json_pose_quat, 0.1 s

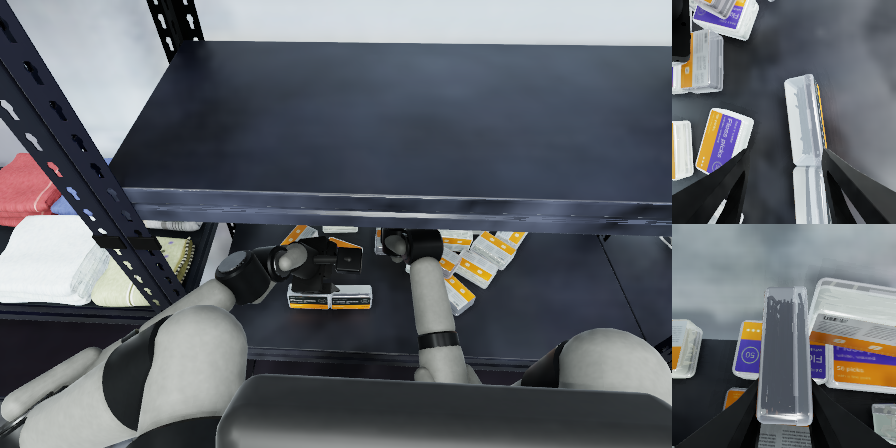R 560 -68 66, 76 3 -65, 4 -100 0, 29. L 382 71 107, 23 -52 -82, -95 6 -31, 51. Camera -33 41 783, 63 4 -78, 5 -100 -1
{"right": {"position": [0.560, -0.068, 0.066], "rotation": [0.007, -0.909, -0.021, -0.417], "gripper": 0.029}, "left": {"position": [0.382, 0.071, 0.107], "rotation": [0.086, 0.622, -0.723, 0.288], "gripper": 0.051}}

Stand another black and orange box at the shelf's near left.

{"right": {"position": [0.560, -0.067, 0.082], "rotation": [0.012, -0.907, -0.025, -0.420], "gripper": 0.000}, "left": {"position": [0.382, 0.044, 0.121], "rotation": [0.025, 0.536, -0.755, 0.377], "gripper": 0.052}}
